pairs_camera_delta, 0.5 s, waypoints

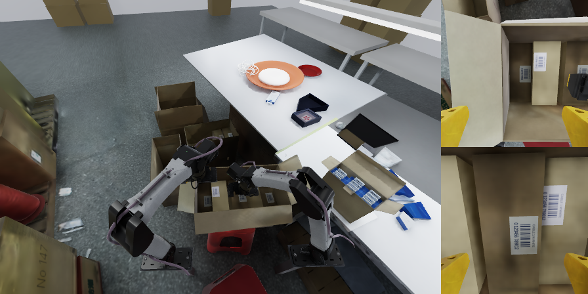R 110 239 920, -4 49 87, 100 -4 7, 94. L -93 135 766, -6 39 92, 100 -5 9, 94. Camera 869, -3 -63 -77

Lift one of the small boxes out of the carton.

R: position x=-9 y=+39 z=+40 rotation rx=-0.1 ry=+0.0 rz=-0.2 | L: position x=+0 y=+0 z=+0
